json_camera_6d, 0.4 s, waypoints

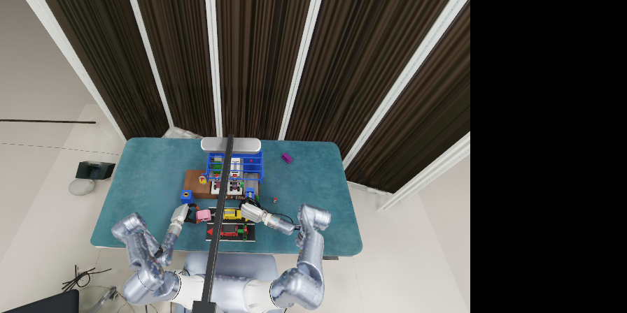R 74 222 1221, 2 -17 99, -100 -5 1, 40, tips -23 94 112, -39 127 134, -34 77 77, -48 82 64, -65 80 58. L -190 302 1267, 80 22 56, -16 -82 55, 54, tips -4 91 125, 11 133 149, 13 82 72, 32 78 72, 49 80 66. Camera 1273, 0 -57 -82
{"right": {"position": [0.074, 0.222, 1.221], "rotation": [-0.044, 0.985, 0.167, -0.999, -0.047, 0.013], "gripper": 0.040, "thumb": [-0.023, 0.094, 0.112], "index": [-0.039, 0.127, 0.134], "middle": [-0.034, 0.077, 0.077], "ring": [-0.048, 0.082, 0.064], "little": [-0.065, 0.080, 0.058]}, "left": {"position": [-0.190, 0.302, 1.267], "rotation": [-0.580, 0.532, 0.617, -0.161, -0.817, 0.554], "gripper": 0.054, "thumb": [-0.004, 0.091, 0.125], "index": [0.011, 0.133, 0.149], "middle": [0.013, 0.082, 0.072], "ring": [0.032, 0.078, 0.072], "little": [0.049, 0.080, 0.066]}}

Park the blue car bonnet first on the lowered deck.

{"right": {"position": [0.083, 0.197, 1.265], "rotation": [-0.025, 0.983, 0.181, -0.999, -0.030, 0.022], "gripper": 0.025, "thumb": [-0.023, 0.094, 0.112], "index": [-0.039, 0.127, 0.134], "middle": [-0.034, 0.077, 0.077], "ring": [-0.048, 0.082, 0.064], "little": [-0.065, 0.080, 0.058]}, "left": {"position": [-0.189, 0.302, 1.267], "rotation": [-0.580, 0.533, 0.617, -0.161, -0.817, 0.554], "gripper": 0.061, "thumb": [-0.004, 0.092, 0.125], "index": [0.011, 0.133, 0.148], "middle": [0.013, 0.082, 0.072], "ring": [0.032, 0.078, 0.072], "little": [0.049, 0.080, 0.066]}}
